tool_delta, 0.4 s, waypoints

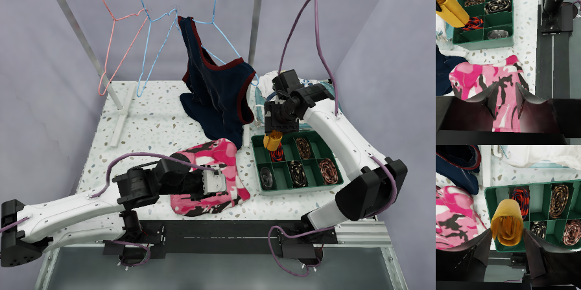R 204 652 418, -3 92 39, 100 2 3, 54. L 0 651 218, 85 50 17, 9 17 -98, 30. Camera 854, 0 87 48, 100 0 0

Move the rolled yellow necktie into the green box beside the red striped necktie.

R503476498496505510459 L500500500500500500499
